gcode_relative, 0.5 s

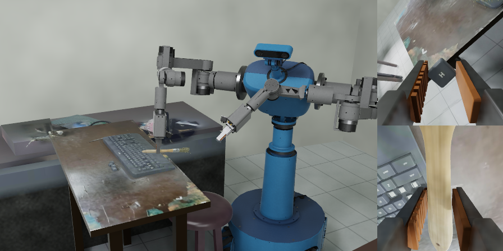R 688 -356 108, 19 2 -98, 84 52 17, 19. L 622 -114 176, 57 -51 -64, -82 -25 -52, 22. Base. Camera 2054 422 784, -85 -40 -34, -42 91 0

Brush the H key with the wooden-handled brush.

T1 G91 G1 X4.9 Y-91.8 Z-17.5 A-9.5 B2.7 C16.6 S15.3
T2 G91 G1 X0.0 Y0.0 Z0.0 A0.0 B0.0 C0.0 S17.5
